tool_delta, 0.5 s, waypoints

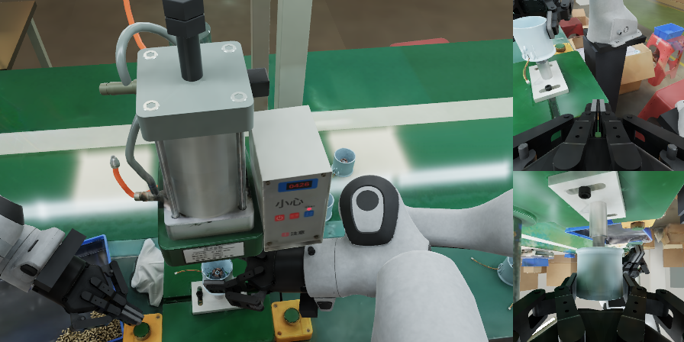R -65 677 385, -95 29 15, -15 0 -99, 49. L -207 722 325, 80 53 -26, -31 0 -95, 1. Camera 844, 0 75 67, 100 0 0

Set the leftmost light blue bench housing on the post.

R500500500500500500525 L500500500500500500499
